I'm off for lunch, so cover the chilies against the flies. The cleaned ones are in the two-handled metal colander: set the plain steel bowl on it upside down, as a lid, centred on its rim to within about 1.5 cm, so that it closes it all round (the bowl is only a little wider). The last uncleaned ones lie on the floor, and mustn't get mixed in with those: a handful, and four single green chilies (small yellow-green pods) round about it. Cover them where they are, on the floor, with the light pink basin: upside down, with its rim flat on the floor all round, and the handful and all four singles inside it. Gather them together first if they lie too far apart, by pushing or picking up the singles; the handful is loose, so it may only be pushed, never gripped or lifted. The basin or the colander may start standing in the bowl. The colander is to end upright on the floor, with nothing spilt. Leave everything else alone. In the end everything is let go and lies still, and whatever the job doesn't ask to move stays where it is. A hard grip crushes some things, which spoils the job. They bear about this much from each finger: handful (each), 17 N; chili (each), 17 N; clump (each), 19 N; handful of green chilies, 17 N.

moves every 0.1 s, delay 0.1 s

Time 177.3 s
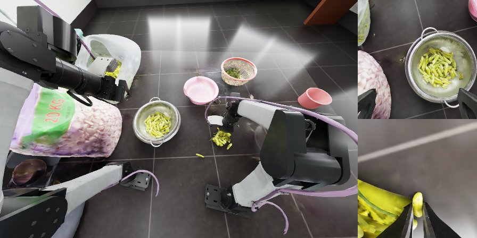C563 R559652307500600501519499598010 L440577315510589545598500480090

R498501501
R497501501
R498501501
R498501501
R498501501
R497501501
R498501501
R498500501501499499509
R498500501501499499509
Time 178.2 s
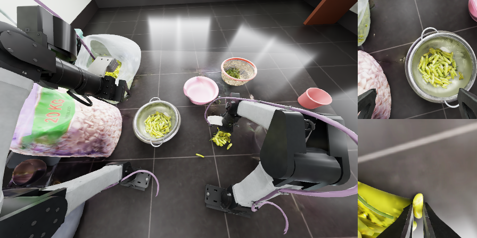C563 R559652307501600502519498598012 L440577315510589545598500480090

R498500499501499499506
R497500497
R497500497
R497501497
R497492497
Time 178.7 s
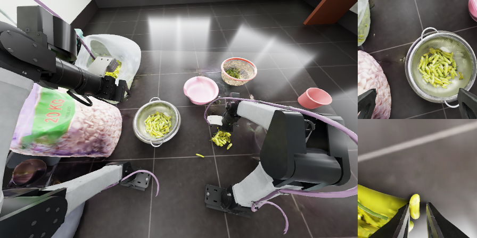C563 R559652308502600504519496598019 L440577315510589545598500480090

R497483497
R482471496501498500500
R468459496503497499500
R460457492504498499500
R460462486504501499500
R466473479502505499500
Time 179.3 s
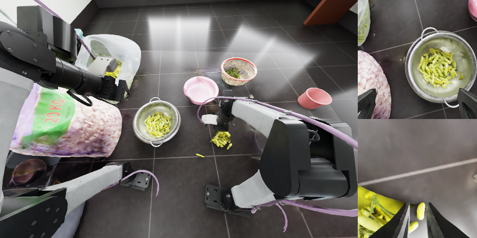C563 R548644307501600506513494599019 L440577315510589545598500480090

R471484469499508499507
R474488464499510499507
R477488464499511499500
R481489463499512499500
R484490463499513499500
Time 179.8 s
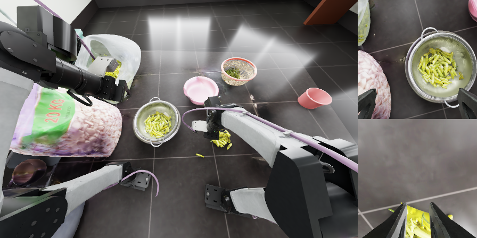C563 R535642295501600504518495598025 L440577315510589545598500480090

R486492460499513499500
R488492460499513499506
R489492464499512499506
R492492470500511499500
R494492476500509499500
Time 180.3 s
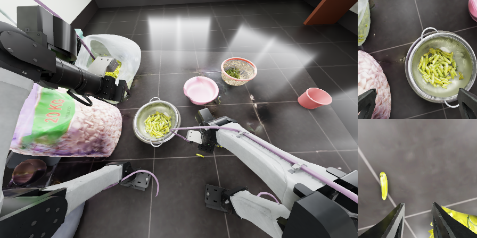C563 R528642279502600501529498596031 L440577315510589545598500480090

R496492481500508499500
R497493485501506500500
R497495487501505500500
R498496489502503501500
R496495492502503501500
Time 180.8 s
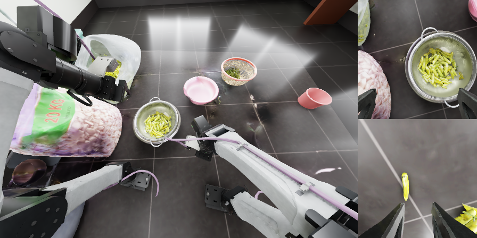C563 R526642272502600500535499594031 L440577315510589545598500480090

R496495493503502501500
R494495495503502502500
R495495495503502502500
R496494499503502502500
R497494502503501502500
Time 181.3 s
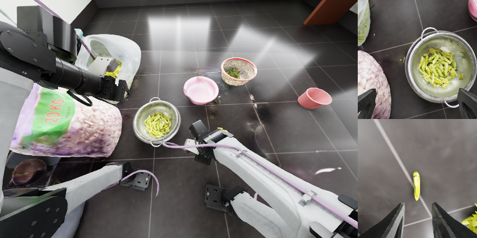C563 R525643268503600499536500593031 L440577315510589545598500480090

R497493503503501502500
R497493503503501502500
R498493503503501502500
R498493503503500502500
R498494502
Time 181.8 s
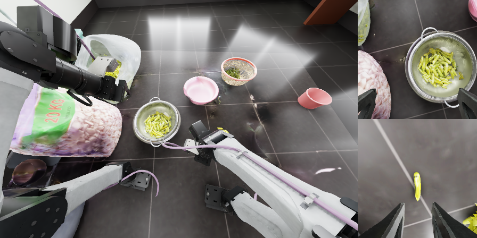C563 R525642268502600501537499593031 L440577315510589545598500480090

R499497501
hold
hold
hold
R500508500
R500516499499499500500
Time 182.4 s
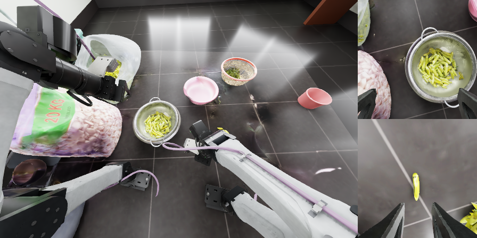C563 R524641269501600502537498593031 L440577315510589545598500480090

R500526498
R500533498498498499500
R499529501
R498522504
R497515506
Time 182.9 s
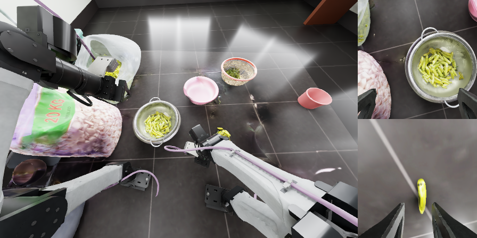C563 R525650267502600499537500593031 L440577315510589545598500480090

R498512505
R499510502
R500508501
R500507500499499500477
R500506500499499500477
